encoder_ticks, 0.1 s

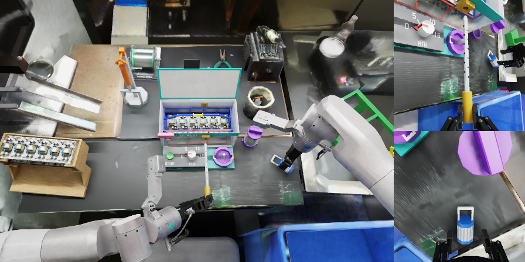R joints 65 58 -78 -90 10 66 66, 412 -318 60, -1 0 -100, 81 -58 -1, 47. L joints -41 45 80 -134 -119 -11 50, 285 -54 113, 42 -64 -64, 0 -71 71, 16. Camera 150 -1 865, 41 -4 -91, -3 -100 3
2782,2704,1166,1018,2164,2795,2794,47,1579,2559,2960,523,689,1922,2614,16

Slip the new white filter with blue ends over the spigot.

2777,2694,1158,1028,2161,2798,2786,48,1577,2559,2956,533,683,1929,2608,0
